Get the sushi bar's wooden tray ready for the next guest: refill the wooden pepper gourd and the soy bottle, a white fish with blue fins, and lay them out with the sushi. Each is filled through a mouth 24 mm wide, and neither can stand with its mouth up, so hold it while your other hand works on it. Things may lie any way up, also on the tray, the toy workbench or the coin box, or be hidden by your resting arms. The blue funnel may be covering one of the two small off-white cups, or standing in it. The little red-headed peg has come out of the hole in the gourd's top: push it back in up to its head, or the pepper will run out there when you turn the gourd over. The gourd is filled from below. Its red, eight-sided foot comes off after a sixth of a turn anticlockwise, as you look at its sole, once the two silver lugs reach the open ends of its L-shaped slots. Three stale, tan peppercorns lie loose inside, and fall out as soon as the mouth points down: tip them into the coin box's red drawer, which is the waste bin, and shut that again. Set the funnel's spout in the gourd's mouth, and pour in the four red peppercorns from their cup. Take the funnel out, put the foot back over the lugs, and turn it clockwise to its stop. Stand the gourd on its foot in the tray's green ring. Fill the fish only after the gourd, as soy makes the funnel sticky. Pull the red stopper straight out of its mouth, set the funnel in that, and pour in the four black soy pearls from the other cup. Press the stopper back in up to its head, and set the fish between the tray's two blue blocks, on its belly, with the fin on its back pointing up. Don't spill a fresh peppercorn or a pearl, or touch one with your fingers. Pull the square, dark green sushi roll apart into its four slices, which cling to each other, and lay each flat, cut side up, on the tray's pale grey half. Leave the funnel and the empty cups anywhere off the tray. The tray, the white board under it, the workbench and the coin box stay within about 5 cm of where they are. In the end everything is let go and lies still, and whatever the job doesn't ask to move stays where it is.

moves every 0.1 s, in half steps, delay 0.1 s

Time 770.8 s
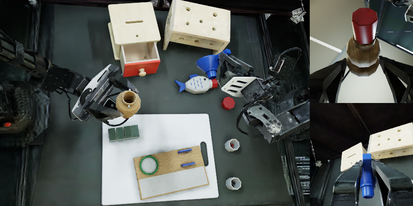C569 R565646332474518595585551514014 L511636299572442463549506587052

R487474487509500509490
R493476491505500508490
R494480494504498506490
R496480494501498508490
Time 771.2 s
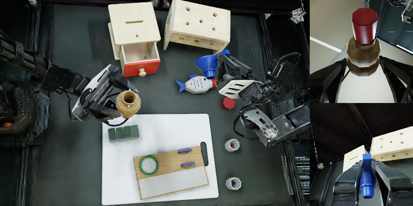C569 R564645331474514596585551516014 L511636299572442463549507587052

R496482494501498508490
R496484494502498506490
R496486496
R498488498
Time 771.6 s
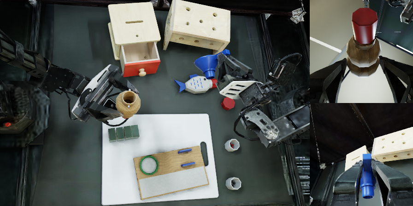C569 R564643330473512595584552517014 L511636299573442463549507587052

R498494498
R500496500
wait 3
R487482487516500503490
R470468474530500506490
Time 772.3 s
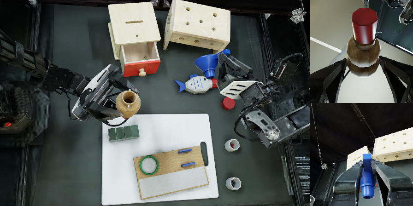C569 R563642330473511596583553518014 L511636299573442463549507587052

R459464463542502505490
R455462458546502505490
R455462458546502505490
R455462456546500505490
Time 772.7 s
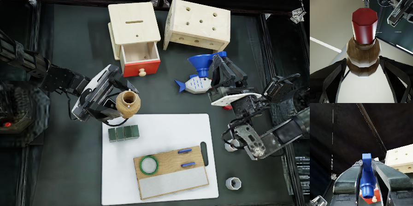C569 R556635325473487595580551530014 L511636299573442463549507587052

R455464460546500505490
R453466458546500505490
R455466458546502505490
R455464460546502505490
